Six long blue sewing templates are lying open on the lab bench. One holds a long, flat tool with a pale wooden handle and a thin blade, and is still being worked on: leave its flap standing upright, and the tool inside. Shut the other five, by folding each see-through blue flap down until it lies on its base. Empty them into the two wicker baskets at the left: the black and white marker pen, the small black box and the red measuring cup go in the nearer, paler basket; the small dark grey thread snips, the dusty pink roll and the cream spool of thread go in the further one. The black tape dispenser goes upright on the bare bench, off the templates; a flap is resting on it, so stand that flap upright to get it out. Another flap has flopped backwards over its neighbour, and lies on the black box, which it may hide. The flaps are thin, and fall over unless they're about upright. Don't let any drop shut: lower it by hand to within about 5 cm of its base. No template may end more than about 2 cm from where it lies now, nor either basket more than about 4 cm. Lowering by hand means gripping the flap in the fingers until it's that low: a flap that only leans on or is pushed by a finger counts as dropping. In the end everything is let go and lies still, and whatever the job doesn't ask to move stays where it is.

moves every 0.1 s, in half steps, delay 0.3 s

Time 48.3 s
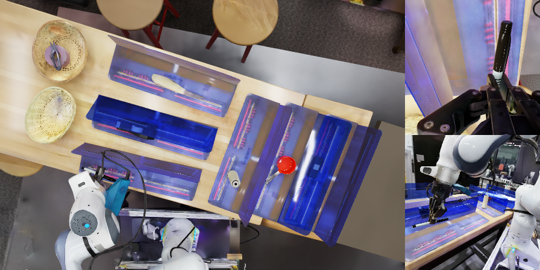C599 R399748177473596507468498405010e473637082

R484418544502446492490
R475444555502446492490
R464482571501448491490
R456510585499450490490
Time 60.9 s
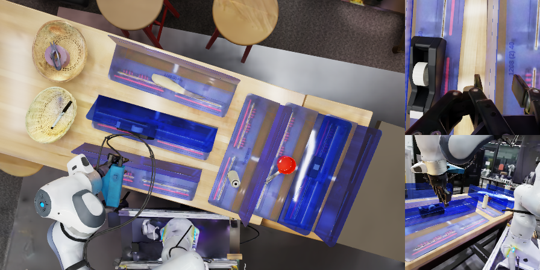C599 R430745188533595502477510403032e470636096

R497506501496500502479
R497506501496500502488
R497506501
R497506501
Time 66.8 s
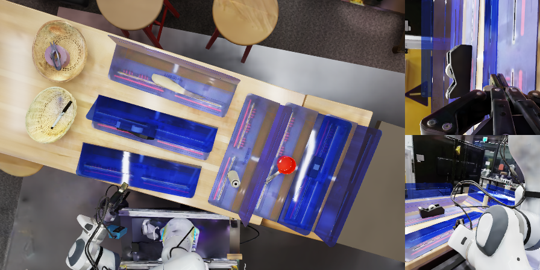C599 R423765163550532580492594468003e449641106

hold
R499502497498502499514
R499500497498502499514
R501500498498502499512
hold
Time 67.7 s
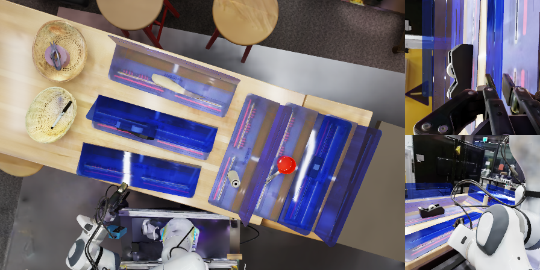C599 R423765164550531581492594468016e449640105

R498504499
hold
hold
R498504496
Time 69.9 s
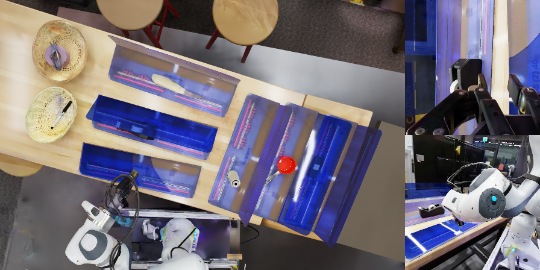C599 R438755180549554569484583446033e468638075

R553480556484494504505
R551480559482494503505
R557476570479496504500
R546484556484496504500
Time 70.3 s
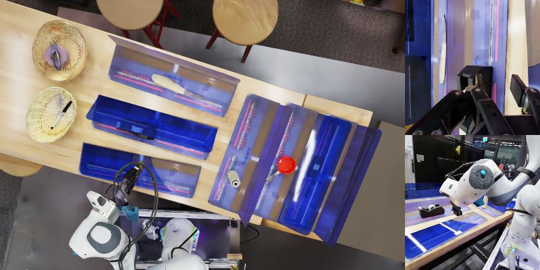C599 R445751189546562563481576438039e471638073

R548488557485498503500
R547492559485498503500
R547494562484498504500
R538504550486500504500
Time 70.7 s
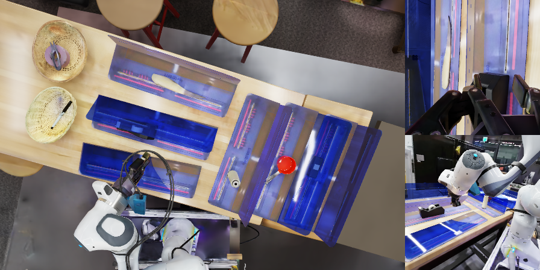C599 R452746198544568559480571433043e473638074

R532526544489500503500
R526542536490500501500
R523552532493500500500
R519546527494500499500
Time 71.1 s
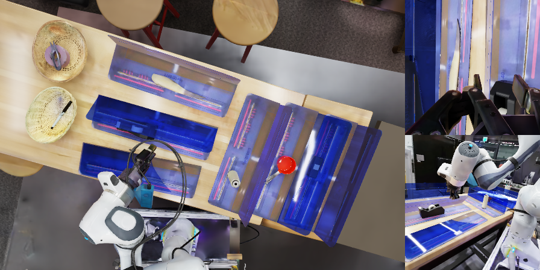C599 R458742206542571556480568430043e473638077

R518544524
R517540523
R516538521
R514538520
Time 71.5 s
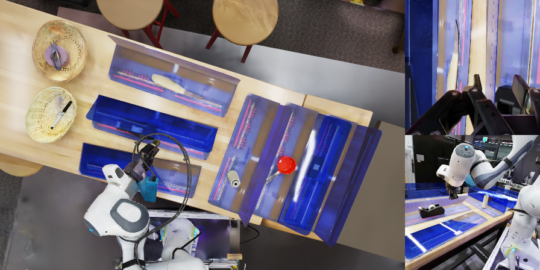C599 R460746209542573554479566428043e472637082

R515538518
R513538517
R513538517
R511534513
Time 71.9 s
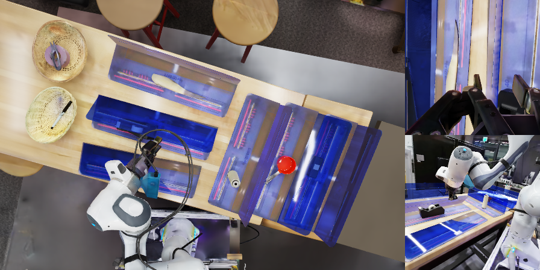C599 R462748211542573554480566427043e471636086

R508530509
R508526507
R506524506
R507522504
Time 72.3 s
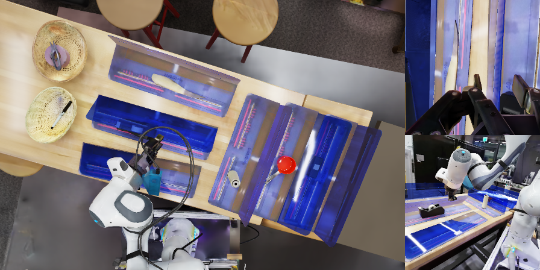C599 R462750212542573554480565427043e471636089

R503516502
R501508503
hold
R499496502
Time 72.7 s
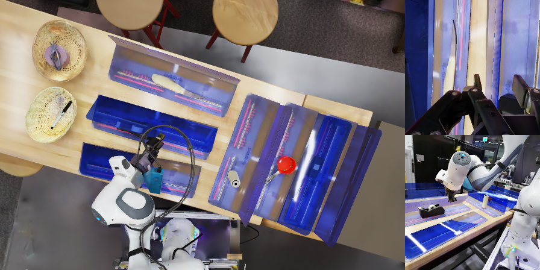C599 R463753213542573553479565427043e470636091

R500496500
R501496498
R502496497
R500498496
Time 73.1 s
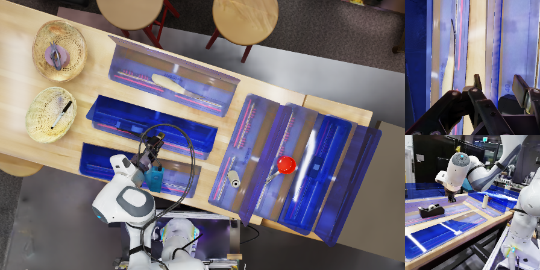C599 R463753213542573554479565427043e470636092

R500498496
R500498496
R500498496
R502498497
R500498496
R500498496
R500498496
R500498496
R500498496
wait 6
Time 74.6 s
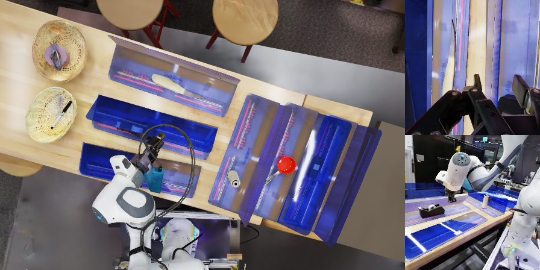C599 R463753213542573554479566427043e470636092

hold
R499500502500498500466
R499500502500498500466
R500496504495498501470
R501492510489498503479
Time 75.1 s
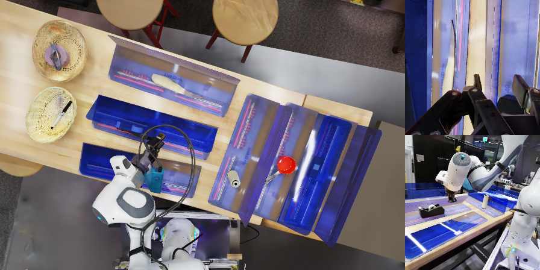C599 R463753213542573554479566427040e470636091

R505484519478500506489
R508478530469500510500
R510472543461500512500
R511472550455500513500
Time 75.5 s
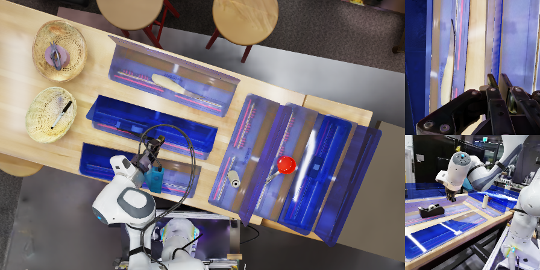C599 R464752213541575551480563425009e471636091

R512480555452502512500
R509490561447502511500
R507500564445500512500
R503506566445500512500
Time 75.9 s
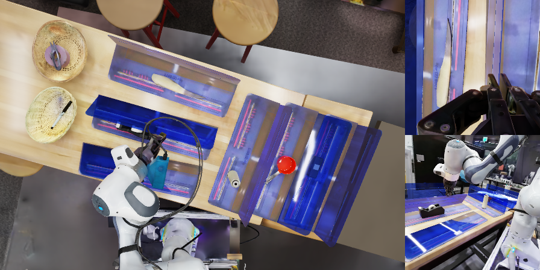C599 R466746217535586537476547415009e472636094

R501512554458500508500
R498516552461500508500
R497520545461502508500
R497522542461502508500
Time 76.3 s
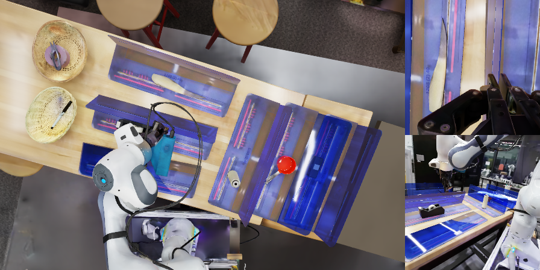C599 R468743224530594517475526407009e472637103

R495522536468502507500
R494524534473502507500
R494524531474502508500
R493526528474502508500
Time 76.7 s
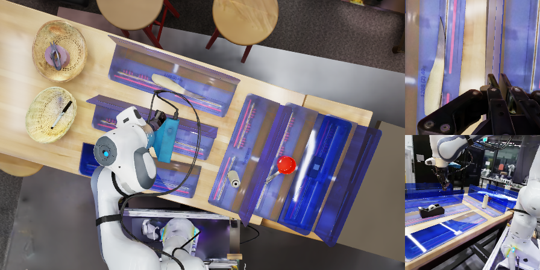C599 R469742228528596504474512404009e470638113

R493526528474502508500
R492526526475502507500
R492526526477502508500
R491526520481502505500
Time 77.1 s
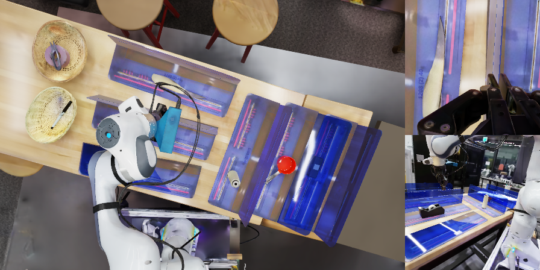C599 R470742231526596497474504403009e469640120

R491526516485502505500
R489526512488502505500
R487526506490504506500
R486526504490504506500
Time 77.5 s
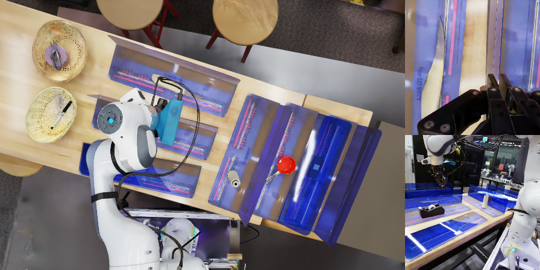C599 R471742234526596491475498403009e468642125

R486526504490504506500
R486526504493502505500
R486526504493502505500
R487526502493502505500
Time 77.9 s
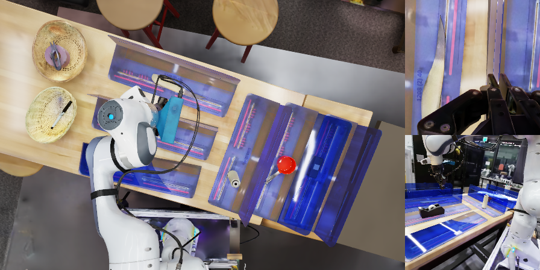C599 R471742234525596490474497403009e468643126

R486526501493502505500
R486526501493502505500
R486526501494502503500
R486526501494502503500
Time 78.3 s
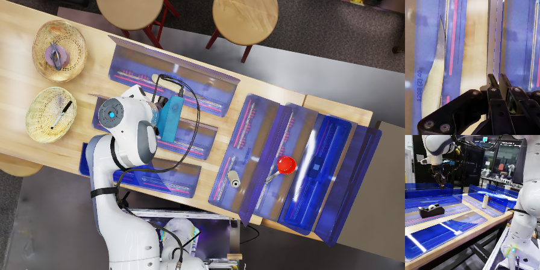C599 R471742234525596489474496404009e468643127

R486506501494502503500
R486486501494502503500
R479456497494502506500
R472428496496500507500
R451426485501500510500
R430432473504500514500
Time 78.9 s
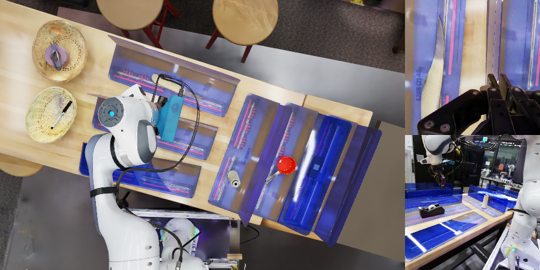C599 R470740234524596488474495404009e468643126

R425448466504500514500
R418480458504500516540
R416510454504502516540
R425528454505504515539
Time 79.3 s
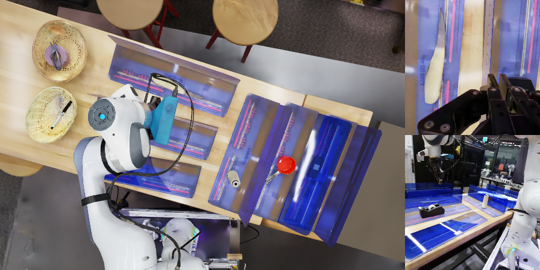C599 R463730234519598491475496403009e468642123

R425544457508506514540
R424554459510506515540
R423556458509506517540
R424560456509504517534
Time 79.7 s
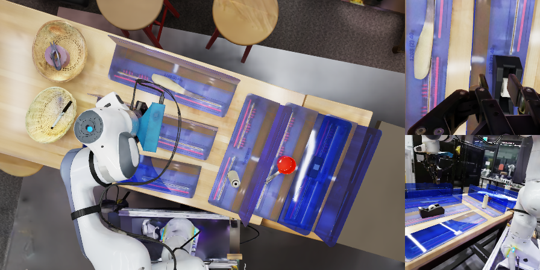C599 R451731230513599493477496403039e467640119

R427558458510504515526
R437552461508506514516
R452540468507506511507
R469536473505506507500
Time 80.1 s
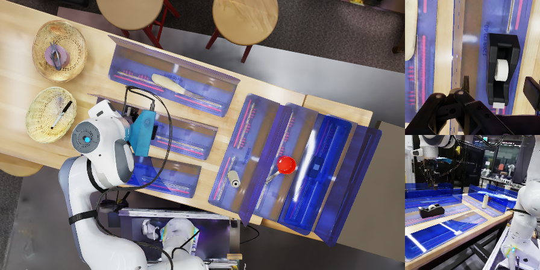C599 R439740225505600497477498403080e467639116

R481534480504506505500
R488534484502506504500
R489532487502506504500
R488530489502504504500
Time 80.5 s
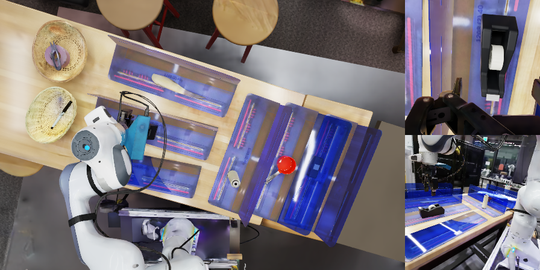C599 R435745223502600499477499403083e466639115

R487528490502504504500
R487528490
R488528493
R488526493
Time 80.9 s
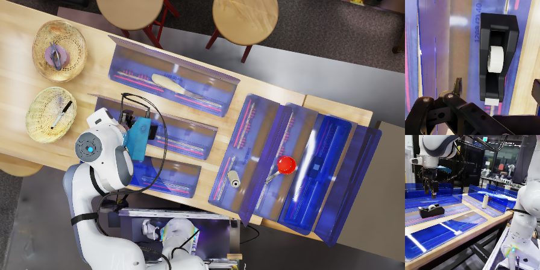C599 R435749222501600500477500403083e466639115

R489522496
R489518496
R488516497501506503500
R488514497501506503500
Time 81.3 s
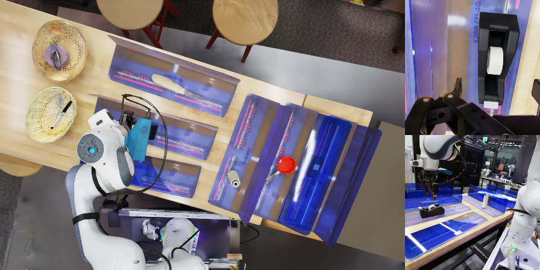C599 R434751221501600500477500403083e466639115

R488512497
R488512497
R490512497
R494508499
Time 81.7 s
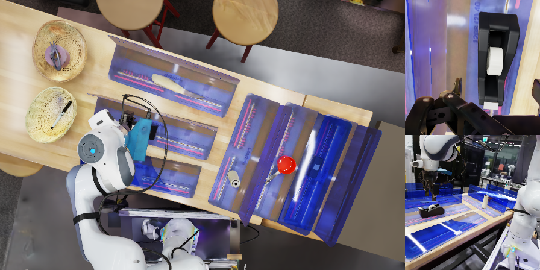C599 R434751221501600500476501403083e466639115

R497504501
hold
hold
hold
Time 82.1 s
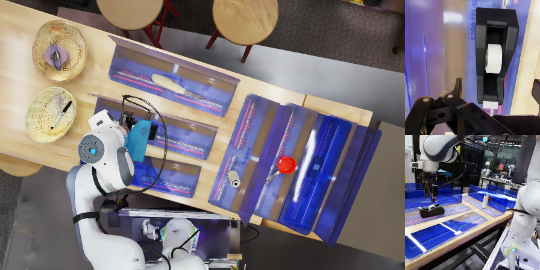C599 R433753221500600500474500403083e466639116

R501526498
R502550497
R500554496498502499500
R500558496
R501552498
